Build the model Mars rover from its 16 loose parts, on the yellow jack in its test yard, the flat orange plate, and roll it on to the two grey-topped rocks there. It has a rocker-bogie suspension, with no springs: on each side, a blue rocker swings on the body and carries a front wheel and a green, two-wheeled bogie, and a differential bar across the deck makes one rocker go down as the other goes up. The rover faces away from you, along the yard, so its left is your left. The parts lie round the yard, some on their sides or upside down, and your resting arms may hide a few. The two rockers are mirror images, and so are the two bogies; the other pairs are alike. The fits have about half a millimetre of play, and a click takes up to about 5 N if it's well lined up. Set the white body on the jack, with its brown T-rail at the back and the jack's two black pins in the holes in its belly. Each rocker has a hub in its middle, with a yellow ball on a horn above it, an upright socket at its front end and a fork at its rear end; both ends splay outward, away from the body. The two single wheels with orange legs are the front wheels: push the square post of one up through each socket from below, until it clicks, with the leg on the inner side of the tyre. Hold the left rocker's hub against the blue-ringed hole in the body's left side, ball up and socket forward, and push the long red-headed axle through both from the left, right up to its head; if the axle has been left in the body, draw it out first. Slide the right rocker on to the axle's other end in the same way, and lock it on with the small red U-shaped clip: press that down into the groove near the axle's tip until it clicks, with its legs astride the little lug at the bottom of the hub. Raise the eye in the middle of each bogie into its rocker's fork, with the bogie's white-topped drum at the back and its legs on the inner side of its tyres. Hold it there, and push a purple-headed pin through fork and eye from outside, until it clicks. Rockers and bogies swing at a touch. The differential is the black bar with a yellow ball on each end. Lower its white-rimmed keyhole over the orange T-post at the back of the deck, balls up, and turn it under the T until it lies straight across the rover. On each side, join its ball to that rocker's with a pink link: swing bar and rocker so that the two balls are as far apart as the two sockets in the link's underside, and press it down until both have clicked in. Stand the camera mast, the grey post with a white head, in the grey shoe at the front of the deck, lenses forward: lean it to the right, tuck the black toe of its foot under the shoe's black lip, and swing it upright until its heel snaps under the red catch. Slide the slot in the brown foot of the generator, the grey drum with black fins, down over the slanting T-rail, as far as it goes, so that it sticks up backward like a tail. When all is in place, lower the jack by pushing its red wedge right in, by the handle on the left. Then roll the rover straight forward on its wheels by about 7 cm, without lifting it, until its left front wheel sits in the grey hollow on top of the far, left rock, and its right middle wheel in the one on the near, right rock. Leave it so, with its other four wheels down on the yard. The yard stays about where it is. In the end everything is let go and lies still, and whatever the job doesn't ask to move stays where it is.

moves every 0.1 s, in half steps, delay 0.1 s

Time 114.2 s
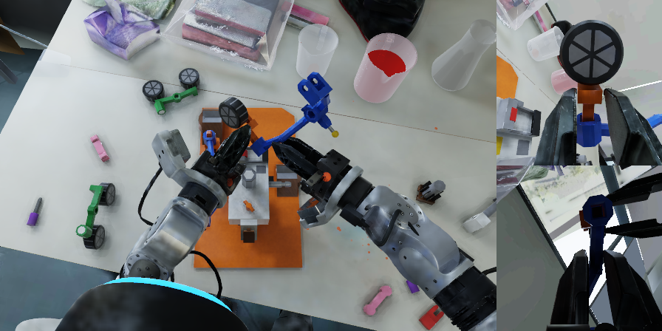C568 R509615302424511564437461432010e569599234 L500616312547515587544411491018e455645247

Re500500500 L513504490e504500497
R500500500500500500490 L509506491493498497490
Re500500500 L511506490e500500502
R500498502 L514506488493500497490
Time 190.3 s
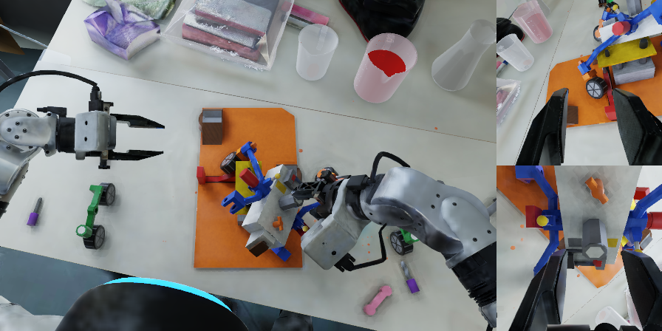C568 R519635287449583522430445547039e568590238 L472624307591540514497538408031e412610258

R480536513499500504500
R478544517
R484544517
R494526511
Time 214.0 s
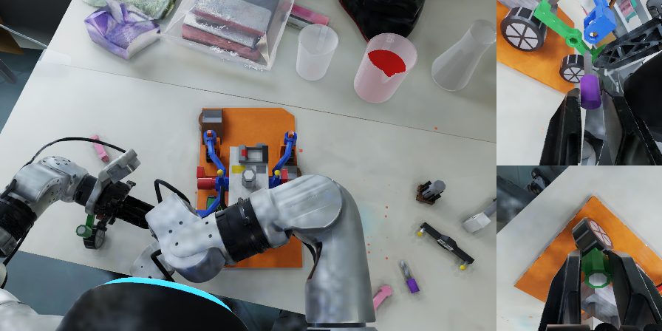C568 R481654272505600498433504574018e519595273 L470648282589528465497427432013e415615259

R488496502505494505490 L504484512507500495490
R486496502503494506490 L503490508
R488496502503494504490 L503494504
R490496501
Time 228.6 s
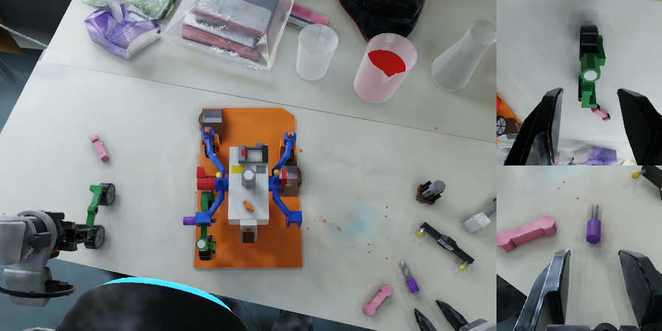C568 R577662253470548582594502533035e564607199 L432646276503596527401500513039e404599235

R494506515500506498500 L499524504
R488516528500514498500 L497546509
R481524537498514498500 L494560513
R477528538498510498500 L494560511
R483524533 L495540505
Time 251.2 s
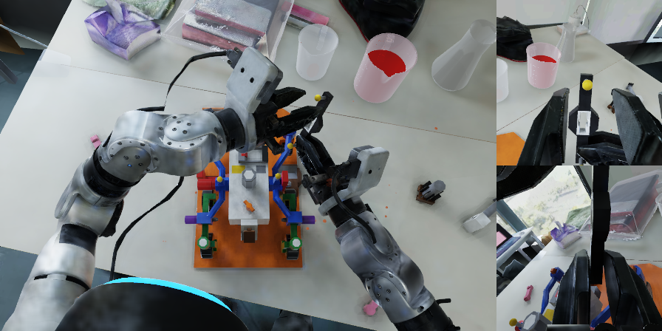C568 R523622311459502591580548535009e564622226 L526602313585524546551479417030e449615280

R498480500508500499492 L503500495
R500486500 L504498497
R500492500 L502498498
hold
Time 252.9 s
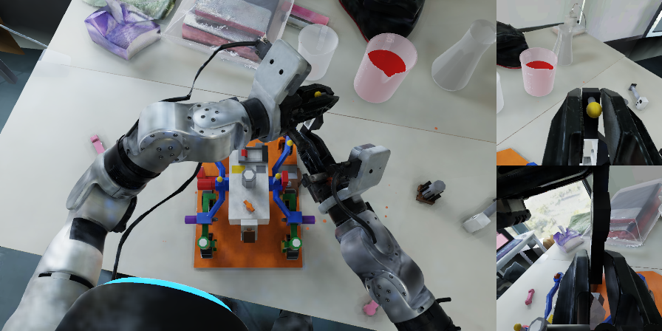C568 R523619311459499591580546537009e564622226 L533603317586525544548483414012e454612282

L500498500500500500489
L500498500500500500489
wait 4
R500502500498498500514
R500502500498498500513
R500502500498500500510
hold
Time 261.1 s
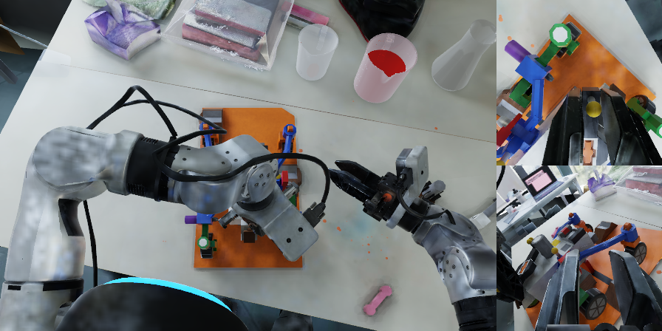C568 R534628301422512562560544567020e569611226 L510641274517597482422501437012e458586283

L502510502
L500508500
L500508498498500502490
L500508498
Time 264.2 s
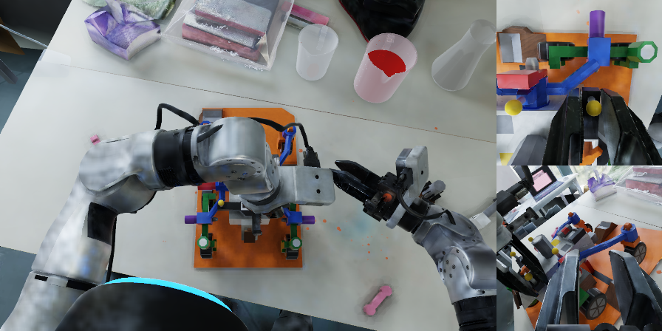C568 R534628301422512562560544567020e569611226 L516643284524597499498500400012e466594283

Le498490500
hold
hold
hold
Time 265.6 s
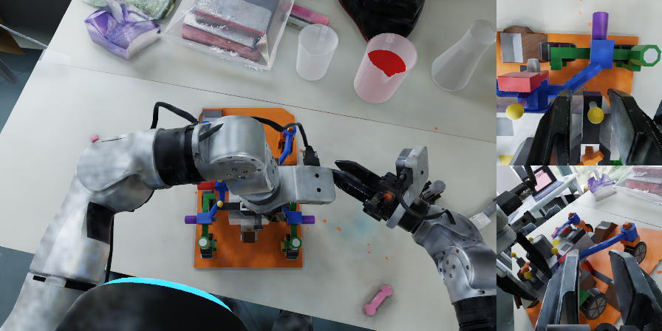C568 R534628301422512562560544567020e569611226 L516643285525597500499500400024e466593283

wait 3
L496480501
L492462501
L487456508500498500540
L486460512500498498540e479456497
L471462533501492494540e457456498
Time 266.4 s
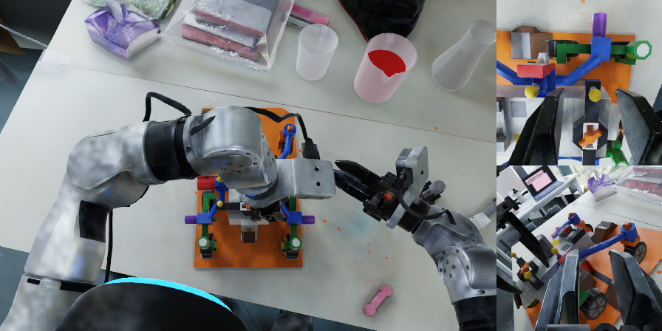C568 R534628301422512562560544567020e569611226 L515637286525597501499501400047e464588283

L455464551503488491525
L426476558494484489513
L403480567492480487500
L380502565486476488500
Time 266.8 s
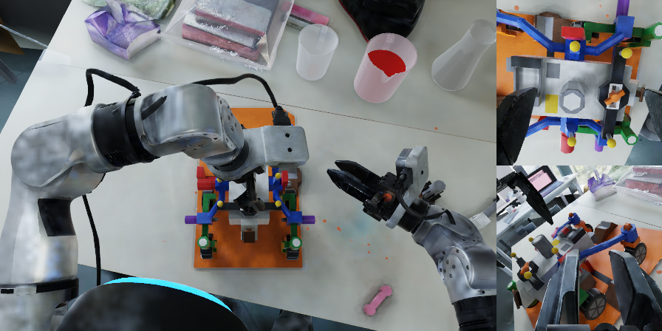C568 R534628301422512562560544567020e569611226 L505630294531595501508499400080e453582282

L375522553485476492500e397500475
L372542548486472498500e413510473
L374552547488470502500
L376562547493468505500
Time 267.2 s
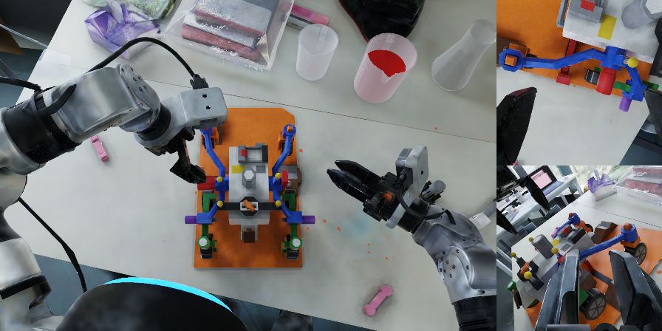C568 R534628301422512562560544567020e569611226 L483633304536593499526488404081e434583278

L371562554497466509500
L371564554501464510500
L369564554504464512500
L368562552506464513500
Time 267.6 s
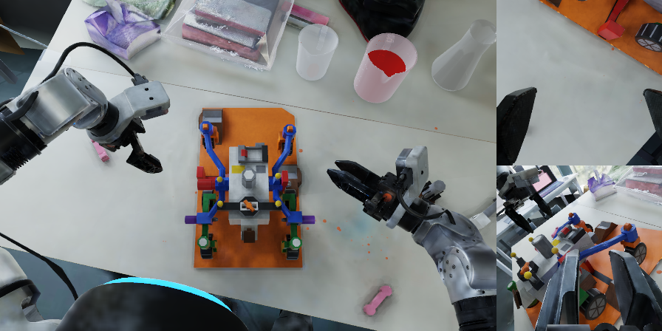C568 R534628301422512562560544567020e569611226 L461644313533594503546487412081e426588274

L368560552508464515500
L377554545511468517500
L387548539511470517500
L413536527510478513500
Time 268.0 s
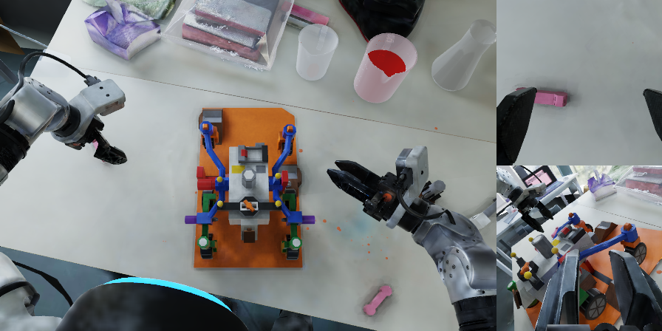C568 R534628301422512562560544567020e569611226 L441654321525596512563493423081e423593273

L428528521508482511500
L455514511505490507500
L473508506501494506500
L486506500
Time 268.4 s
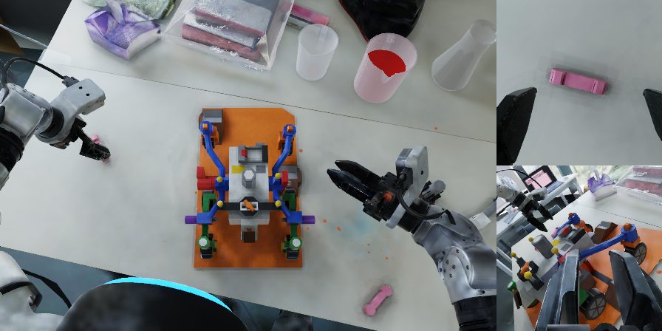C568 R534628301422512562560544567020e569611226 L432658325520596519570499428081e423596273

L486506498
L487504496
L487504496
L491504497
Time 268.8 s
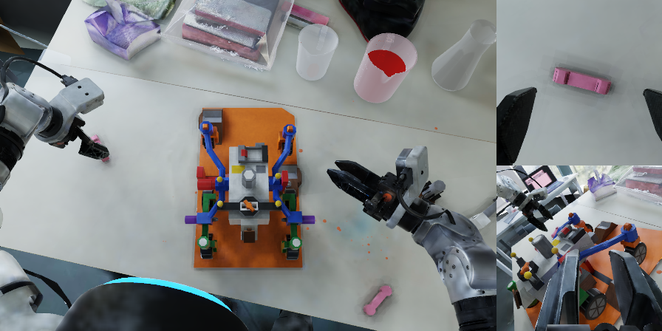C568 R534628301422512562560544567020e569611226 L431659325519596518570500429081e423596273

L493504497
L496502499
hold
hold
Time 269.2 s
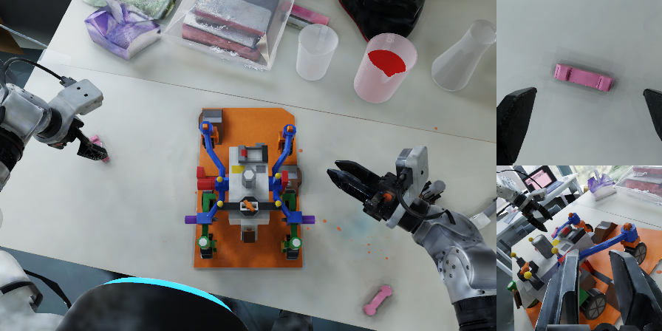C568 R534628301422512562560544567020e569611226 L430659324518597518570500429081e423597273

hold
L498522500
L496546501498504502500
L501554506
L506546511
L501524510
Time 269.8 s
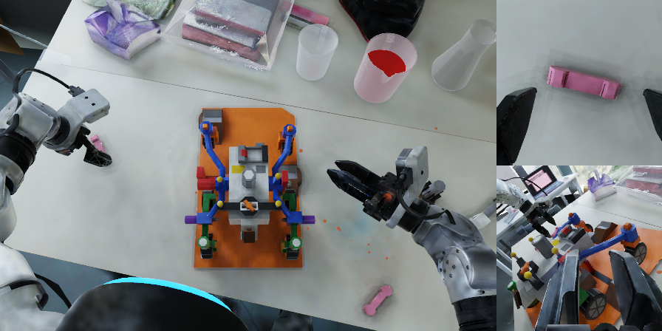C568 R534628301422512562560544567020e569611226 L430667324518597516569499428081e425601275

L499508506
L499498504
hold
hold
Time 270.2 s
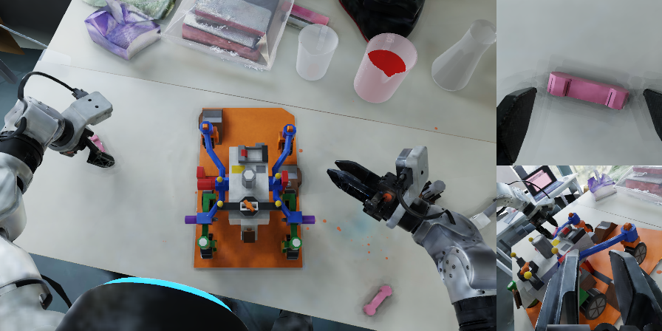C568 R534628301422512562560544567020e569611226 L430669325517597517569500428081e427603275

L500498502
L501496504
L501496504
hold
L500498502502500500465
L500498502502500500465
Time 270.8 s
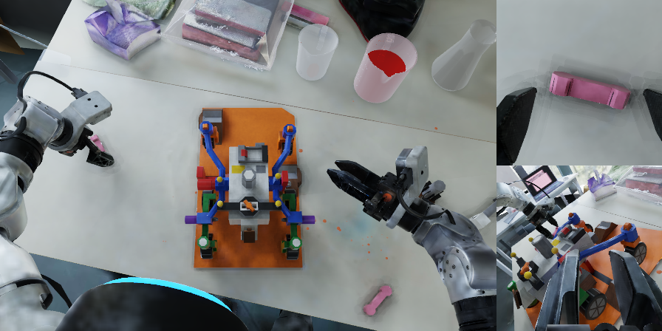C568 R534628301422512562560544567020e569611226 L430669325517597517569500428075e427603276

L502498502500502500478
L502498502500500498486
L498500502500500500486
L498500500500500500486
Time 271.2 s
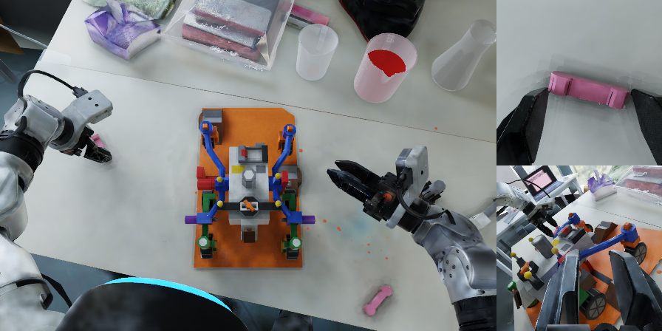C568 R534628301422512562560544567020e569611226 L430668326518597517569500428061e427603276

hold
hold
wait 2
L512476496501504492490
L523452492502506484490
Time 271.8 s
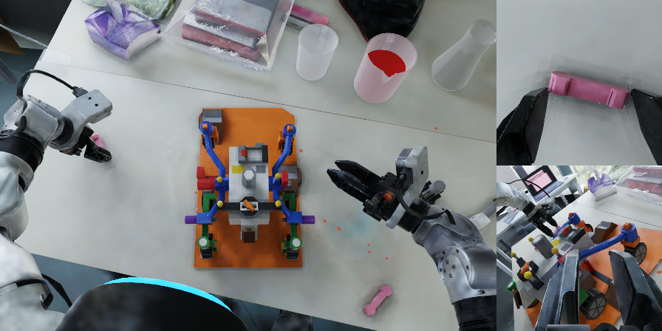C568 R534628301422512562560544567020e569611226 L430668325518597517569500427061e426602275

L563434476509518454490
L604430462513530427490
L637422453523540410490
L655416452526544403490
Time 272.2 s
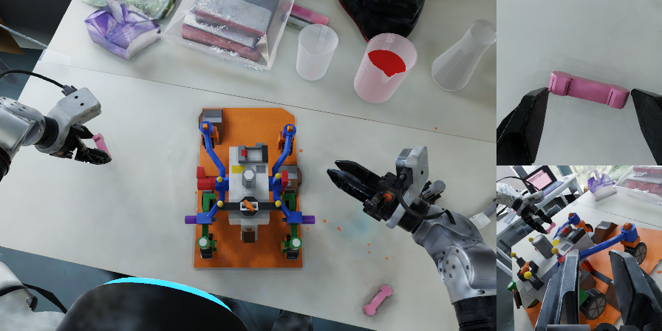C568 R534628301422512562560544567020e569611226 L438658320544588518560487421061e419598269

L654404450532540402490
L650398449534536402490
L640394447536530404490
L632394448537526407490
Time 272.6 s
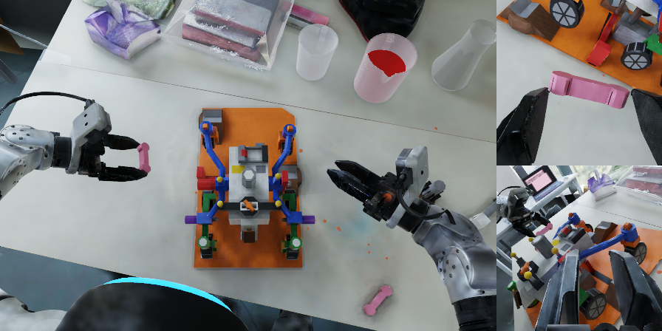C568 R534628301422512562560544567020e569611226 L462645309586550513529475408061e413600262

L614404452534518418490
L598414455531514426490
L577430462523508440490
L564442466519506451490
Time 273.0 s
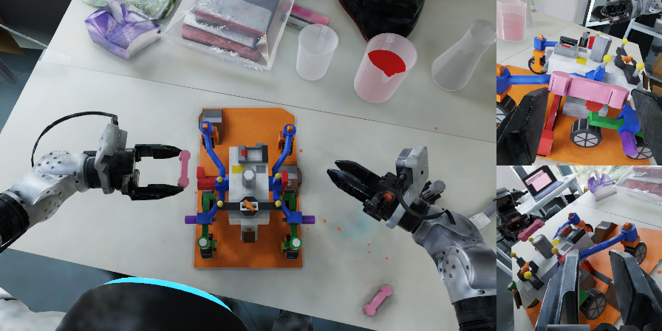C568 R534628301422512562560544567020e569611226 L480631299600506506507483402061e414608261

L554454472516502459490
L550464470515502465490
L542476473512502472490
L537484476509502476490
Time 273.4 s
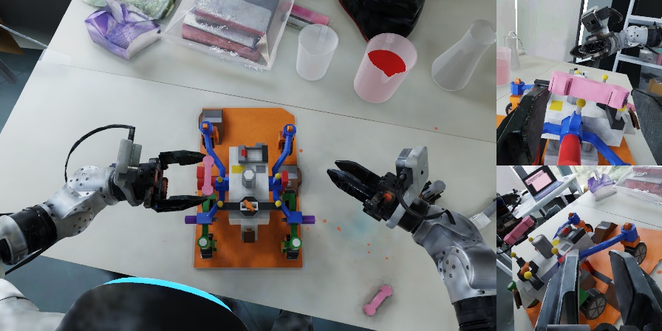C568 R534628301422512562560544567020e569611226 L489625293599483503502490400061e417615261

L524500484506500485490
L513514492503500491490
L503512495
L502504498
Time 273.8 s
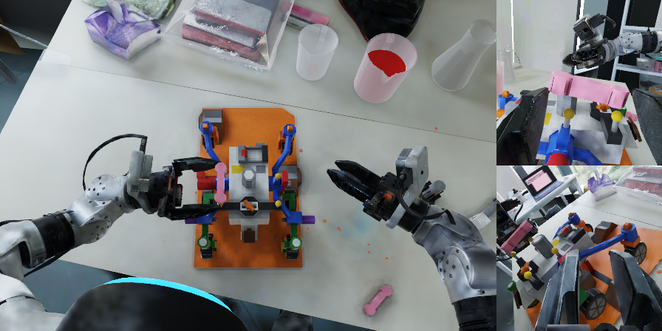C568 R534628301422512562560544567020e569611226 L493626291597477502501494400061e419620262

L499496496
L501494496
L501494496
L501494496
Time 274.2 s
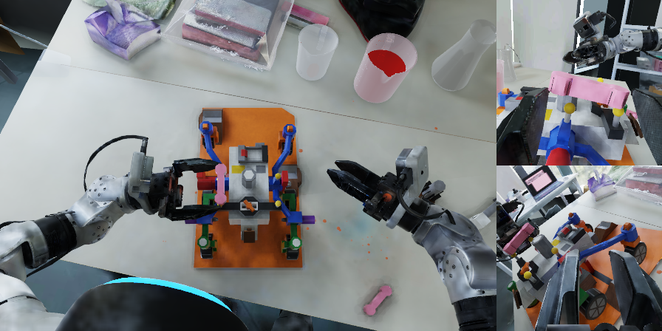C568 R534628301422512562560544567020e569611226 L493627291597477502501494400061e420620262

L502494498
L502494500
L500494500
hold
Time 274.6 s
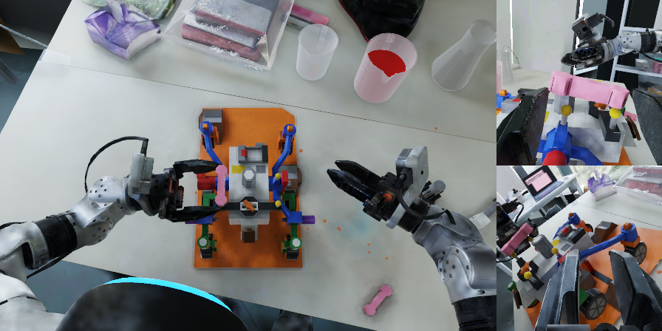C568 R534628301422512562560544567020e569611226 L493626290597476502500494400061e420621261

Le499508494
Le501508494
hold
hold
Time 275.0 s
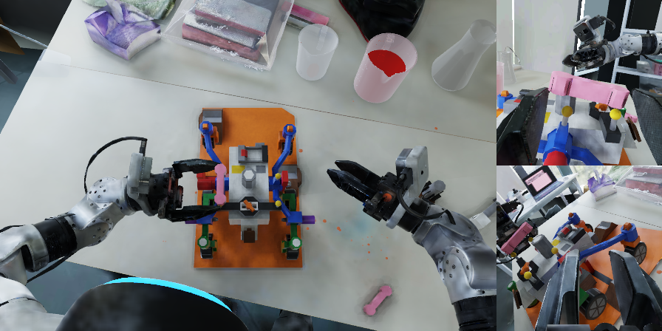C568 R534628301422512562560544567020e569611226 L493626291597475503501493400061e419621261

hold
hold
L500504498500494500490
L497504496498490500490
L497504496500490500490
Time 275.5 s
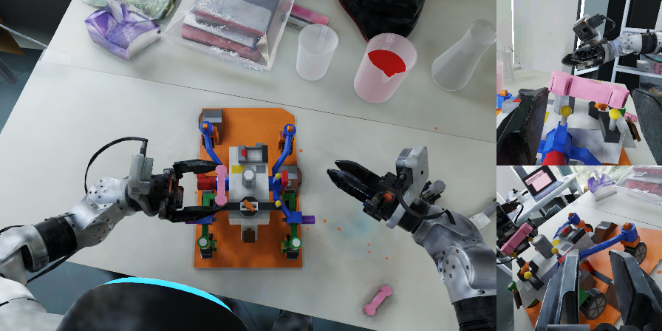C568 R534628301422512562560544567020e569611226 L493627290597475504502493400061e419622260

L498502498
L500508500
L500514500
L498514500
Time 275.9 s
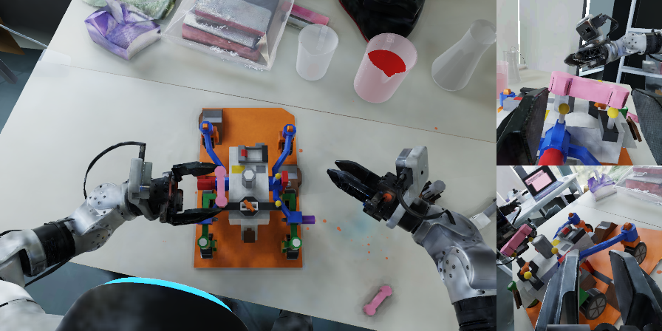C568 R534628301422512562560544567020e569611226 L493627290597475506505494400061e419622259

L498510500
L499508494
L499508490
L499506490
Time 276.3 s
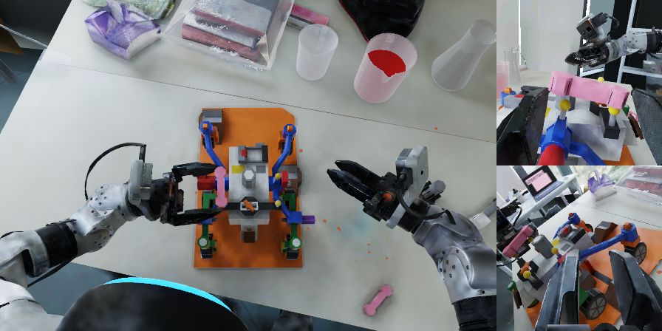C568 R534628301422512562560544567020e569611226 L493628290597475507505494400061e419623259

L499506492
L499510496480500499490
L500514498462500500490
L500518500465500499490
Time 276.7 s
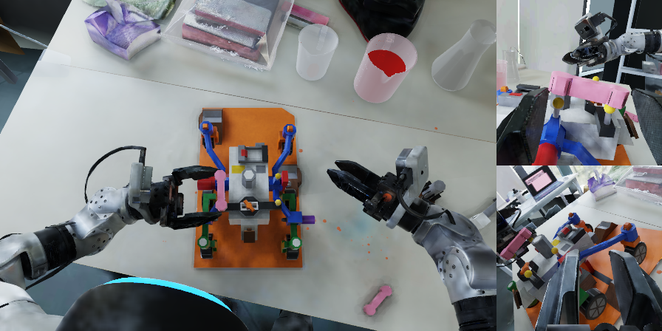C568 R534628301422512562560544567020e569611226 L493628289596475507505490401061e419623259

L500520500480500501490
L498528498488500504490
L497538496487500510490
L497542494486500512490
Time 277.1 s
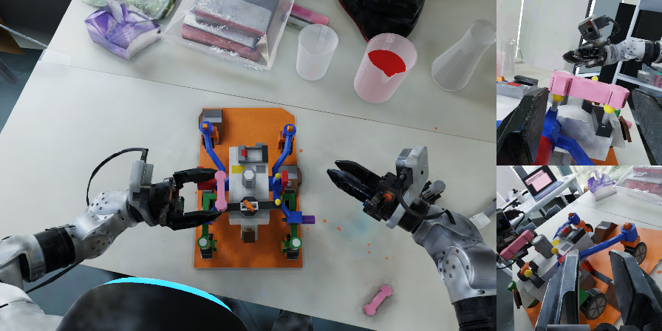C568 R534628301422512562560544567020e569611226 L493628289596474509504481402061e418622258

L497546492486500514490
L497544492486500512490
L497542492486500512490
L499526496491500507490
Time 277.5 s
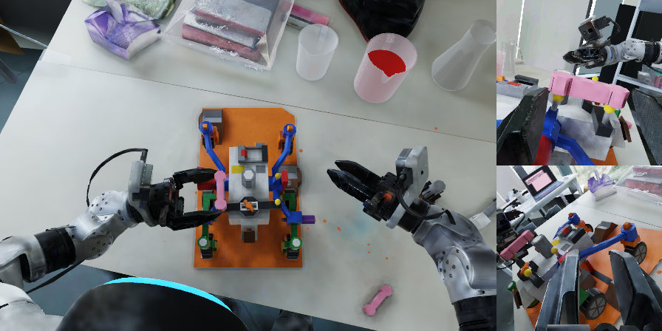C568 R534628301422512562560544567020e569611226 L493628289596473509504481402061e418623258

L500508500494500503490
L500510500494500503490
L500514500494500503490
L500514500494500503490
L500516500493500505490
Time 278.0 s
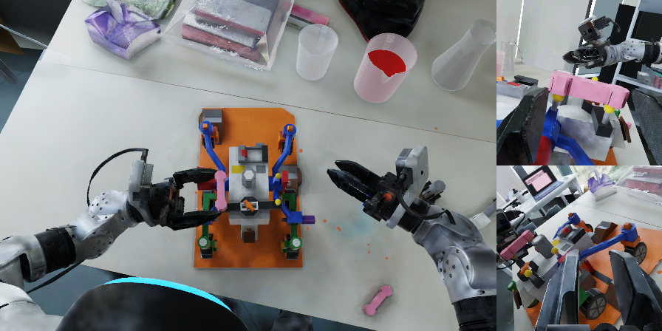C568 R534628301422512562560544567020e569611226 L493628289596473509504481402061e419623258

L500516498493500505490
L500516498493500505490
L500514500495498505490
L500514498495498505490
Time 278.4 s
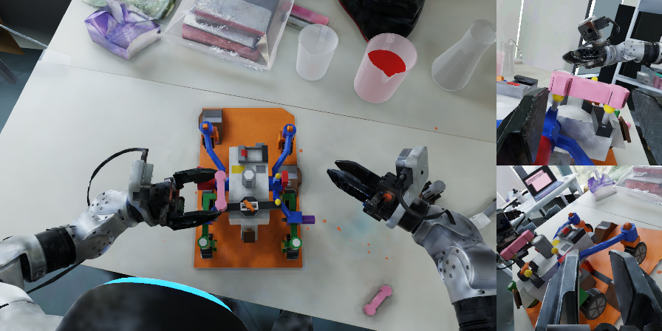C568 R534628301422512562560544567020e569611226 L493628289596473509504480402061e419623258

L500502500507500505490
L500490502521502505490
L500488502525502506490
L499486504525500504490
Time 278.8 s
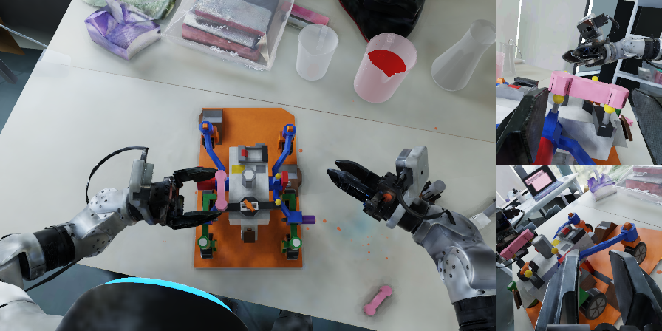C568 R534628301422512562560544567020e569611226 L493628289597475507504485401061e418622259

L496488503516498502490
L497490505510498499490
L496492503
L498494502
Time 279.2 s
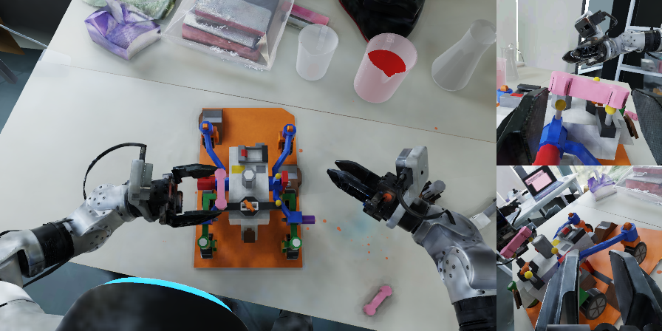C568 R534628301422512562560544567020e569611226 L493627289597477506504493400061e418621259

L498494502
L498494502
L498496500
hold
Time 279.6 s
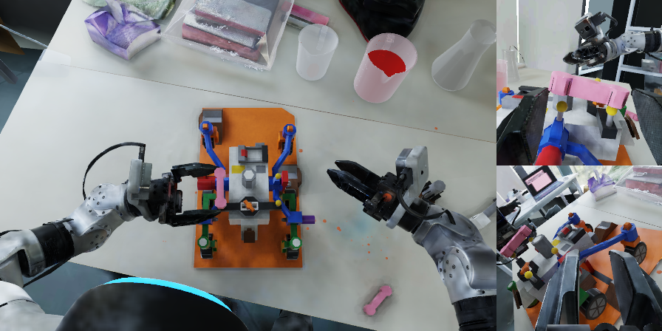C568 R534628301422512562560544567020e569611226 L493627290597476506504494400061e418621259

hold
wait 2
L500500502498498498490
L500502502498496498490
hold
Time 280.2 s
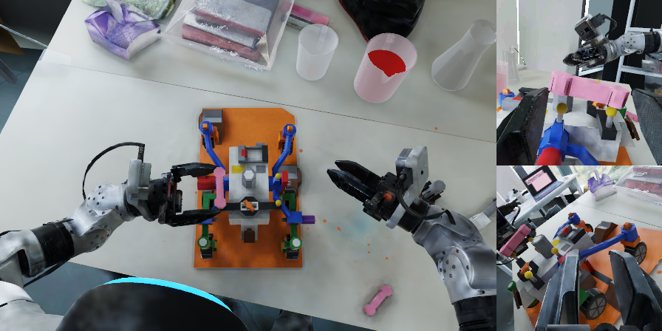C568 R534628301422512562560544567020e569611226 L493627290597475506505494400061e419622259

L500502502
L502508500
L502514500
L500512500
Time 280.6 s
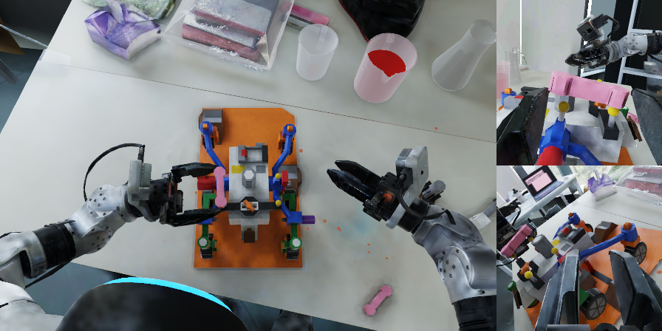C568 R534628301422512562560544567020e569611226 L493627290596474507506493400061e419622259

L500508500
L499506494
L500506490
L501506492
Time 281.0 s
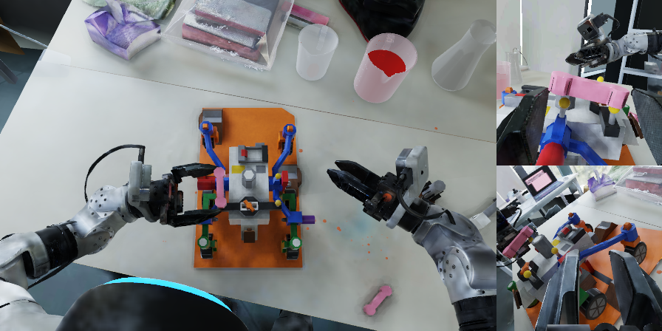C568 R534628301422512562560544567020e569611226 L493628290596474508506494400061e419623259

L501502494
L502508498480500499490
L502512498461500498490
L502516500465500497490
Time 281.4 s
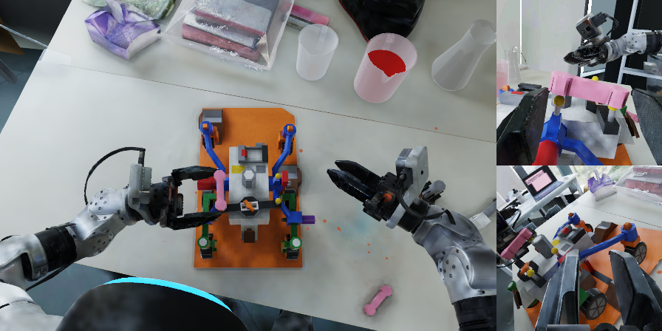C568 R534628301422512562560544567020e569611226 L493628289596474508506490401061e419623258

L502518498480500499490
L499528496488500504490
L499538494487502510490
L501542492486502512490
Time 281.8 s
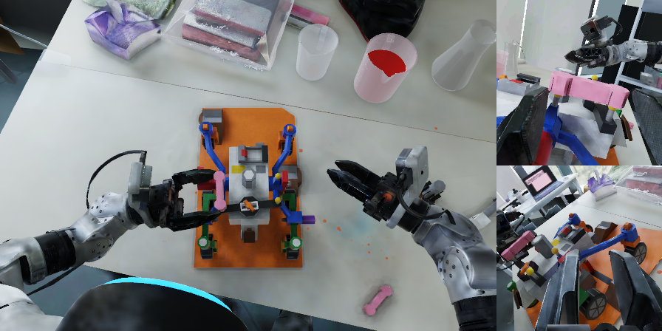C568 R534628301422512562560544567020e569611226 L493629289596473511506480402061e418623258

L500546490484502515490
L501544492486502514490
L501542492486502512490
L503520495491502505490
L506500499496502501490
